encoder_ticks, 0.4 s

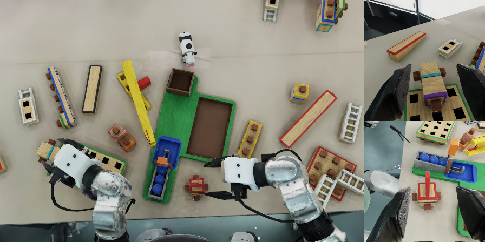R joints -18 -44 8 -27 18 34 74, 213 -56 91, 1 86 -50, 100 -1 -1, 54. L joints -14 -1 4 -34 -12 46 68, 280 273 101, 52 82 -24, 84 -54 -1, 53. Camera 78 5 928, 31 -1 -95, -2 -100 0
1838,1553,2140,1738,2255,2436,2887,54,1891,2033,2088,1662,1916,2576,2820,53

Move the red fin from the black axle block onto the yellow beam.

1835,1550,2157,1747,2265,2414,2884,56,1891,2033,2088,1662,1916,2576,2820,54
